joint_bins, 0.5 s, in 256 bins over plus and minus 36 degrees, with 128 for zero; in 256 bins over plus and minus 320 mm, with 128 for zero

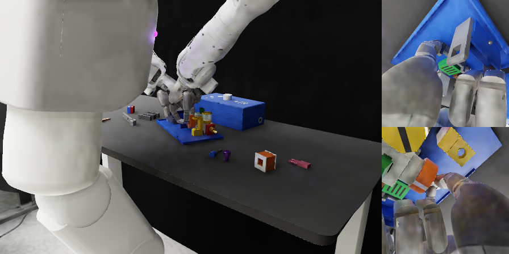R joints 94 -22 -41 93 -122 6 -2, 355 -13 38, 9 -18 -98, -44 -89 12, 3, tips -35 -94 188, -34 -102 189, -19 -80 97, 0 -82 92, 20 -87 81. L joints 92 -30 -46 85 -91 -14 -10, 414 65 27, -8 -15 -98, 90 -44 -1, 58, tips -50 68 199, -49 138 200, -17 78 100, 1 80 93, 21 82 84. Camera -416 -699 347, 73 62 -30, 65 -76 0

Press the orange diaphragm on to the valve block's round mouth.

129 127 128 128 128 128 130 0 128 128 128 128 128 128 128 128 128 128 128 128 128 128 128 128 128 128 128 128 128 128 40 128 128 128 128 128 128 128 128 128 128 128 128 128 128 128
